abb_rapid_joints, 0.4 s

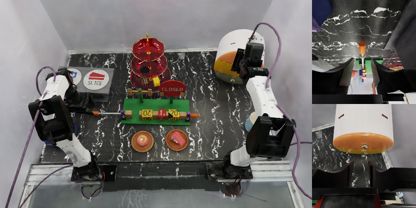R joints -6 85 73 -20 10 6, 427 -384 228, 81 -27 -52, -32 -95 1, 40. L joints 18 101 75 -66 6 -70, 298 342 82, 0 -11 -99, 100 -4 0, 45. Camera -189 3 940, 51 1 -86, -1 -100 -2
T_ROB_R: MoveAbsJ [-6.2,84.7,72.6,-20.0,9.7,5.7], vmax, fine, tool0;
T_ROB_R: g_MoveTo 39.8;
T_ROB_L: MoveAbsJ [17.7,101.1,75.0,-66.2,6.3,-70.4], vmax, fine, tool0;
T_ROB_L: g_MoveTo 44.7;

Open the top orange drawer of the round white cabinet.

T_ROB_R: g_MoveTo 39.6;
T_ROB_L: MoveAbsJ [18.1,101.3,75.0,-66.9,6.1,-70.3], vmax, fine, tool0;
T_ROB_L: g_MoveTo 44.0;
